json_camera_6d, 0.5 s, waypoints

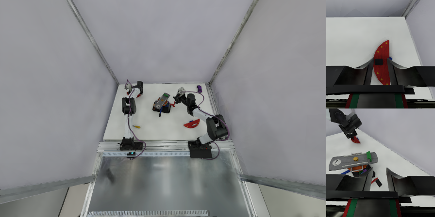R 118 -121 946, -62 -59 51, 76 -62 19, 42. L -364 -169 1156, -83 0 56, 21 -93 30, 42. Camera 970, -2 -49 -87
{"right": {"position": [0.118, -0.121, 0.946], "rotation": [-0.204, -0.509, -0.837, 0.757, -0.624, 0.195], "gripper": 0.042}, "left": {"position": [-0.364, -0.169, 1.156], "rotation": [-0.523, -0.369, -0.768, 0.212, -0.929, 0.302], "gripper": 0.042}}

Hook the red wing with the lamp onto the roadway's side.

{"right": {"position": [0.118, -0.121, 0.945], "rotation": [-0.202, -0.504, -0.840, 0.757, -0.624, 0.193], "gripper": 0.041}, "left": {"position": [-0.363, -0.158, 1.168], "rotation": [-0.533, -0.397, -0.747, 0.222, -0.918, 0.329], "gripper": 0.000}}
